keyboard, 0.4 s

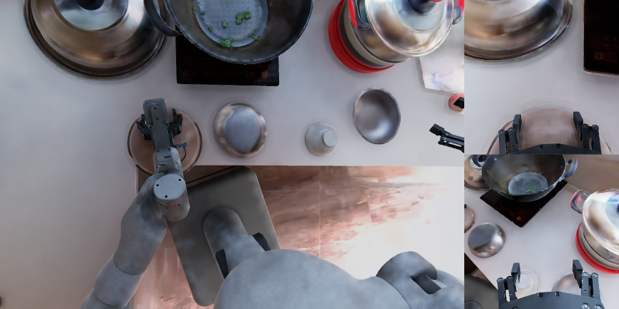R 510 419 73, -56 57 60, 73 0 68, 70. L -50 707 99, -15 68 72, 98 0 21, 70. Camera 766, 19 98 0, 98 -19 0

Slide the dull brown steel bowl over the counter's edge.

L> r18 s1 i8 e3 j1
